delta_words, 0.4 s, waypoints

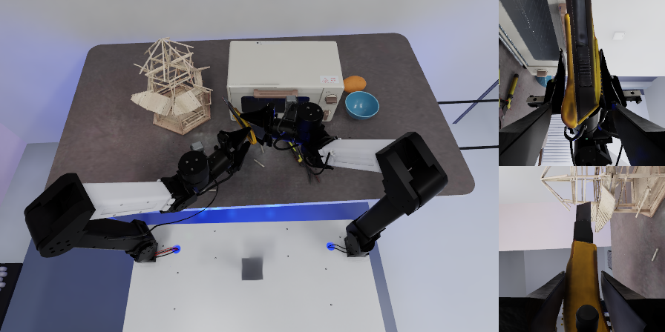R -19 630 477, -95 5 30, 3 100 -6, 39. L -9 630 422, 69 0 72, 0 -100 0, 64. Camera 847, -1 88 47, 100 1 0

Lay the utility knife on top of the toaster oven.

R right 6 up 11 away 4 tipaway 3 tipright 3 close 18 L left 37 down 2 near 33 tipaway 3 cw 2 tipleft 12 open 1
